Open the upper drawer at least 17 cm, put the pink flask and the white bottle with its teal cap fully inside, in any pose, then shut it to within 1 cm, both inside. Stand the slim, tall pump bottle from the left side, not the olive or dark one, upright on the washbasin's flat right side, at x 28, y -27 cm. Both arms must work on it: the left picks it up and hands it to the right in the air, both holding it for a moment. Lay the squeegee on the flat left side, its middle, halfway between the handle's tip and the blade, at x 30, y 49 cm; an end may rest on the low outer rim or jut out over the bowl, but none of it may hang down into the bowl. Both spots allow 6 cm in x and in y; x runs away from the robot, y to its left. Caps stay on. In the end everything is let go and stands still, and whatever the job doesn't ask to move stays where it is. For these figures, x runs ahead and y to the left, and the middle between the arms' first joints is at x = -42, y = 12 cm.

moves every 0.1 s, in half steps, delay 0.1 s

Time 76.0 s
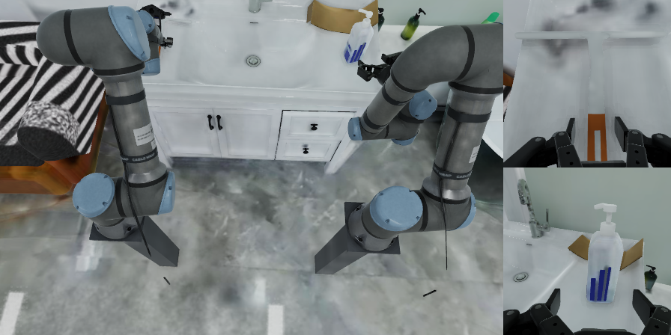C567 R603751466473537589596500529088 L406782507492587549599512495052

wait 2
L503480488
L503458478
L509412455
L511374435
L512368433
L513374435
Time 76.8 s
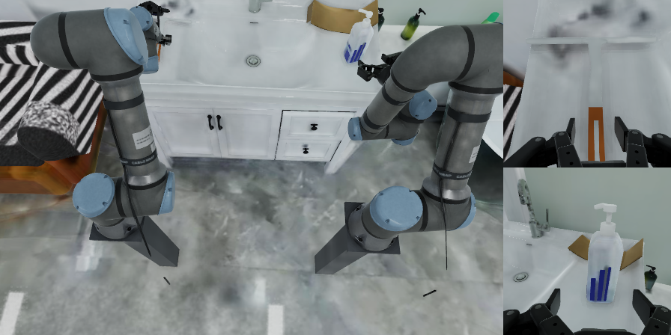C567 R603751466473537589596500529088 L407773502492587549599512496052

L512410451
L507444469
L505470481
L502486490
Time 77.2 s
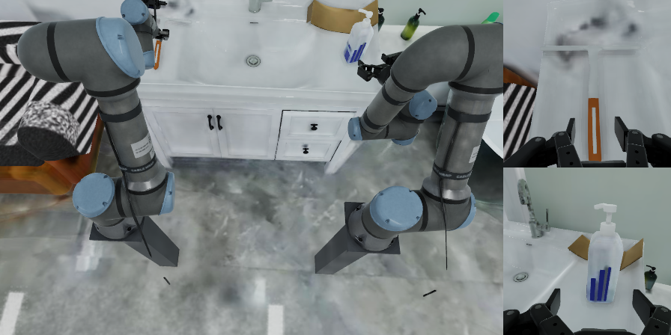C567 R603751466473537589596500529088 L408761496492587549599512496052

L501494494
hold
hold
hold
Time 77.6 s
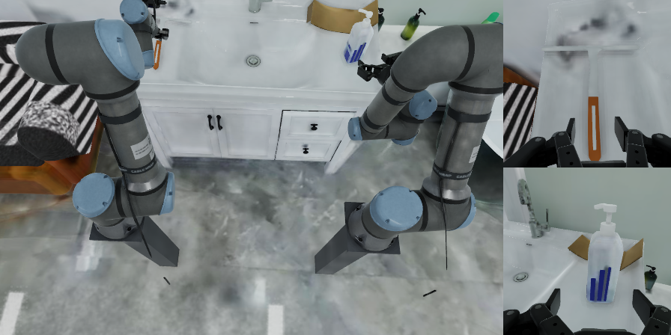C567 R603751466473537589596500529088 L408759495492587549599512496052

hold
hold
hold
hold
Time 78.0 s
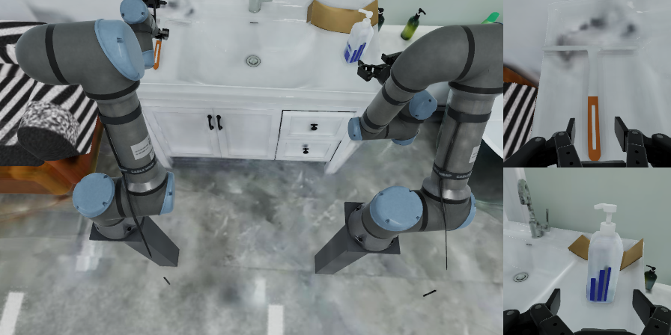C567 R603751466473537589596500529088 L408759495492587549599512495052

hold
hold
hold
hold
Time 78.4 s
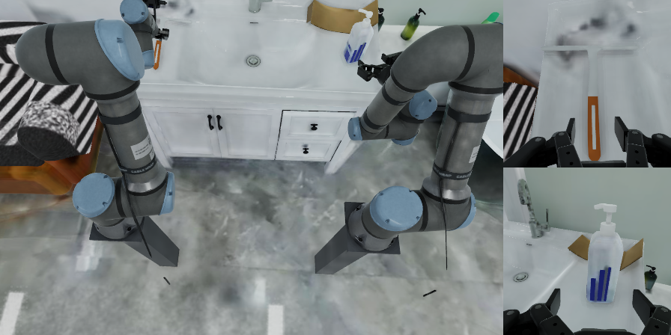C567 R603751466473537589596500529088 L408759495492587549599512495052

hold
hold
hold
hold
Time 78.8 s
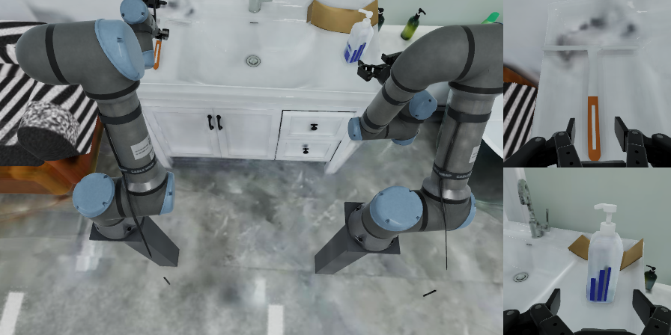C567 R603751466473537589596500529088 L408759495492587549599512495052

done
